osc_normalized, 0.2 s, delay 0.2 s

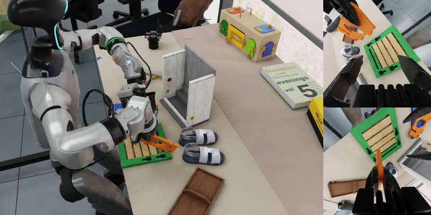R 248 -165 116, 14 27 -95, 46 83 30, 8. L 240 -59 96, 2 -69 -73, -84 38 -39, 79. Camera 159 -756 767, 16 73 -67, 98 -21 0

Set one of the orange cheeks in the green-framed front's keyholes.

[-0.013, 0.017, -0.073, -0.138, -0.095, 0.174, 1.00, 0.003, -0.025, -0.086, -0.123, 0.149, 0.132, -1.00]
